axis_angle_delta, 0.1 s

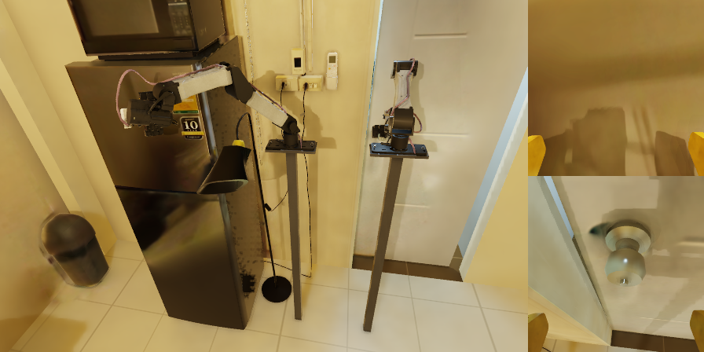R 406 -209 1120, 85 11 -52, 12 -99 -2, 93. L -238 677 1500, 63 75 -20, 27 2 96, 94. Camera -1170 -4 1919, 79 24 -56, 23 -97 -9

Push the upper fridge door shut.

right position: 0.1 -0.1 1.3; rotation: -0.22 -0.84 0.50 2.1; gripper: 9.4
left position: -3.1 -0.3 -0.1; rotation: 0.25 0.71 0.66 5.3; gripper: 9.4
